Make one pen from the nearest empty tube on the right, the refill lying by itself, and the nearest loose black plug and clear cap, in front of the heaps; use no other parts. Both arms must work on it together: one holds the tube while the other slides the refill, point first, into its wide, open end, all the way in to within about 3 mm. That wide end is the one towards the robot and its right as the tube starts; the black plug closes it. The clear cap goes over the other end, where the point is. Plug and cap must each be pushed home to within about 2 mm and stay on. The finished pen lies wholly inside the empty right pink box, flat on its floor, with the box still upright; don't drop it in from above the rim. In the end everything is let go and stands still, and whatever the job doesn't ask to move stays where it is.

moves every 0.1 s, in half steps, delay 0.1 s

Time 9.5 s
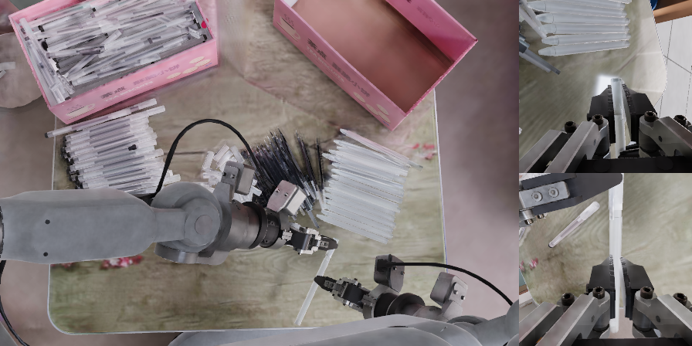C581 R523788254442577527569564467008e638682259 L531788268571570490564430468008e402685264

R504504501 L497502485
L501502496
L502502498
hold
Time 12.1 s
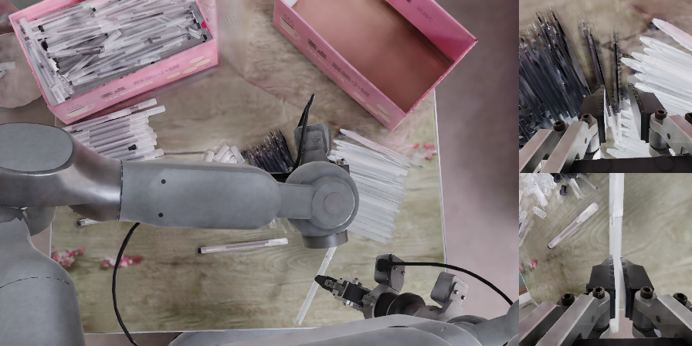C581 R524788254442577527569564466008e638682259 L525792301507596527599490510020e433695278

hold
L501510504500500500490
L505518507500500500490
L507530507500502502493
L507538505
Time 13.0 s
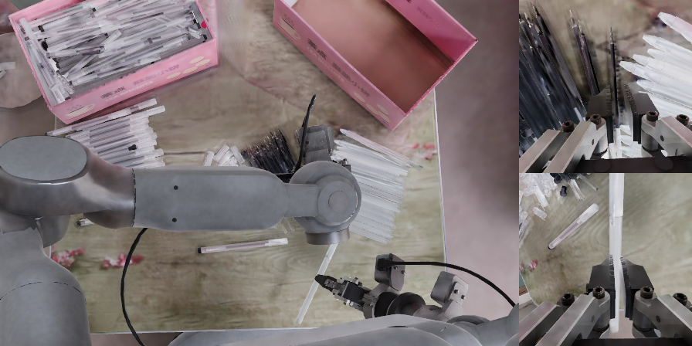C581 R524788254442577527569564466008e639682256 L527801302507596527599491509011e436700276

L500506502502500500489
L500502502502500500489
Re508500477 L500500498500500500495
Re509500475 Le496512489
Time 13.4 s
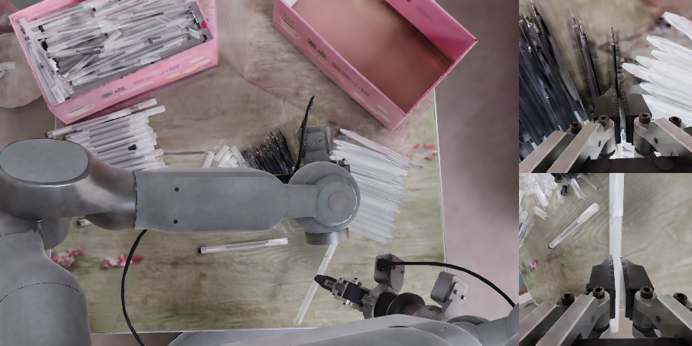C581 R523788254442577527569564467008e639682255 L527802302507596527599490510003e436701275

R504502501 L497498508e494512489
L495498517
L481470527
L468442529
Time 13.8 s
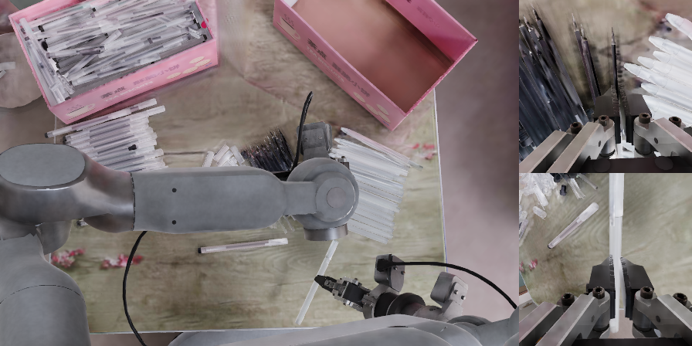C581 R524788254442577527569564466008e640682253 L526801304507596526599491510003e433701274

L457426500498508489498
Re506500479 L453424467496518479498e380466457
Re506500477 L445448435490528468498e350466419
L452466416486536457498
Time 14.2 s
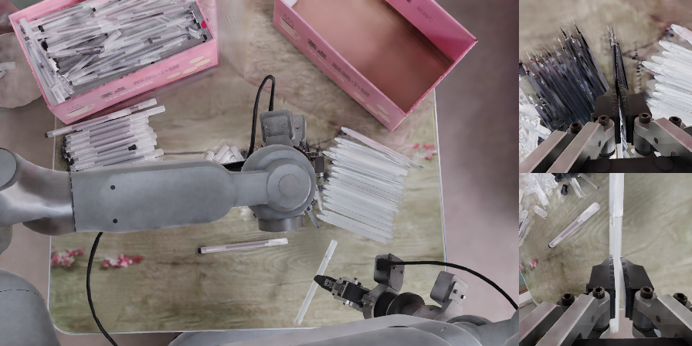C581 R524788254442577527569564467008e641682252 L517789301519596522598480501003e416694269

R500500512499502494493 L440482408484536456498
R499500526496504489492 L438484407485536459498
R486490556489512484492 L437490409485536461498
R485486581486518477492e482534511 L441492410485536461498
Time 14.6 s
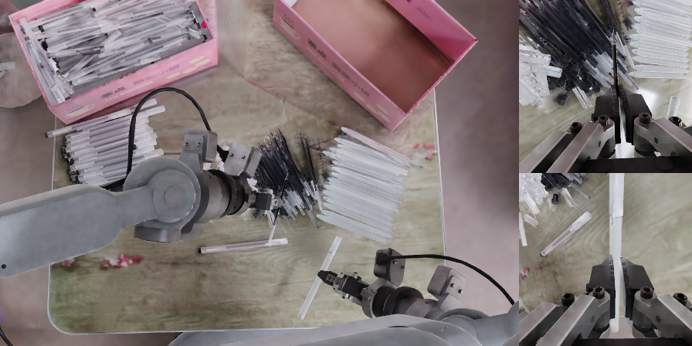C581 R526790257450583525573556462008e640683252 L508784282554584502583448479003e391684249

R473476591490516480493e473546511 L442504406487526471498
R479482580490516480493 L448512397490518480498
R483486560494510487492 L468516374494510491498
R486486544497506493492 L480524366
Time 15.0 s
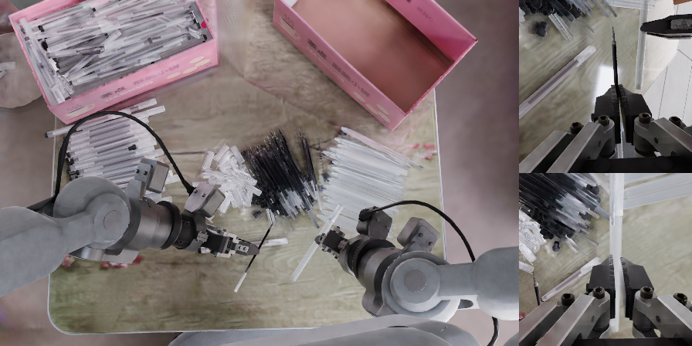C581 R523788272467592521576539448008e635691257 L499783263569571485565431470003e382678236

R498496520499504496493e495520485 L524512391
R495496513e501518472 L552506426
L547498474
L525498496
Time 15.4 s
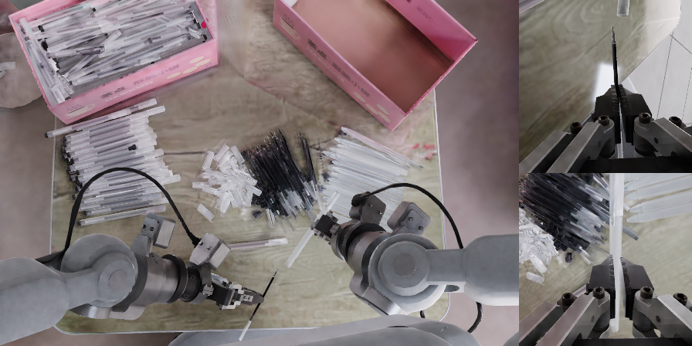C581 R522787275470593521576537447008e633694257 L503786245569571484565430471003e381679230

L506500509e504498521
L499502506e503494515
L496502499
hold
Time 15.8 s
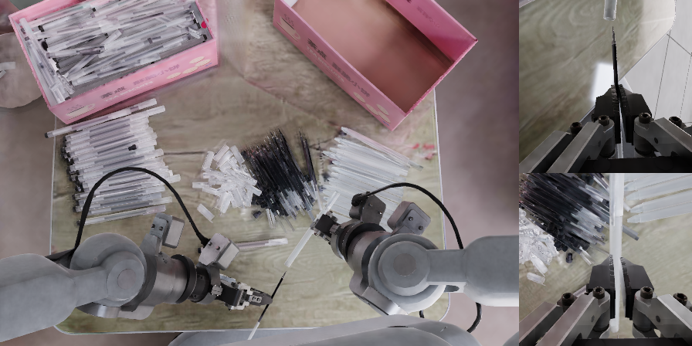C581 R522787275470593521576537447008e633694256 L505786246569571484565430471003e382680233

hold
hold
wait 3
L495498505498502500498
L492498509496504501498
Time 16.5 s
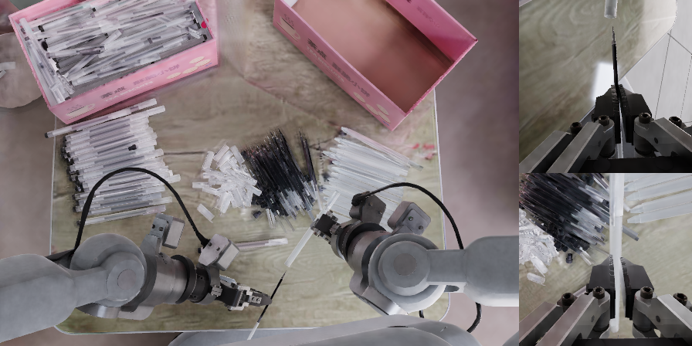C581 R522787276470593521576537446008e633694256 L505786245569571483565430470003e382680233

L494500513
L499500508
L501502504
L503502507
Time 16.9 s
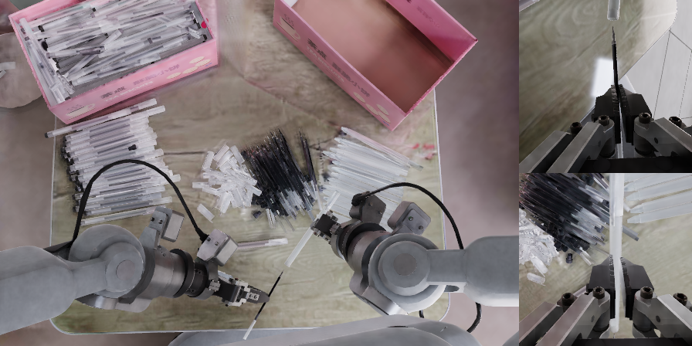C581 R522787276470593521576537446008e633694256 L504785246568571481565430470003e382680234

L506502511e506494523
L506500513e507492528
L504502513
L506502511
